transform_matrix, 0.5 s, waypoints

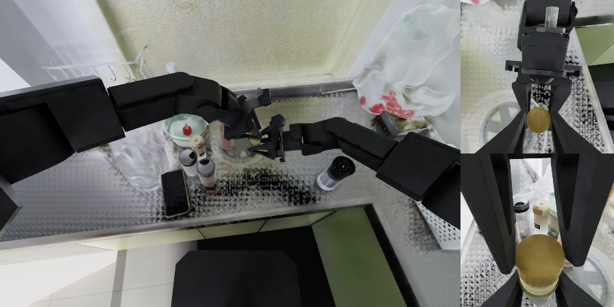R 538 -40 124, 9 93 -34, 99 -10 -1, 31. L 538 -46 191, 0 -70 -71, -100 1 -1, 26. Base. Camera 218 25 639, 49 0 -87, 0 -100 0
right matrix: 0.043 0.995 0.095 0.538 0.342 -0.104 0.934 -0.040 0.939 -0.007 -0.344 0.124; gripper: 0.031
left matrix: -0.015 -1.000 -0.005 0.538 -0.711 0.014 -0.703 -0.046 0.703 -0.007 -0.711 0.191; gripper: 0.026
base: 0.000 0.000 0.000

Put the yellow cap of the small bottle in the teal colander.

right matrix: 0.132 0.910 0.394 0.535 0.288 -0.416 0.863 -0.036 0.948 0.000 -0.317 0.134; gripper: 0.000
left matrix: 0.243 -0.938 0.246 0.532 -0.657 -0.346 -0.670 -0.043 0.713 0.001 -0.701 0.194; gripper: 0.000
base: 0.000 0.000 -0.001
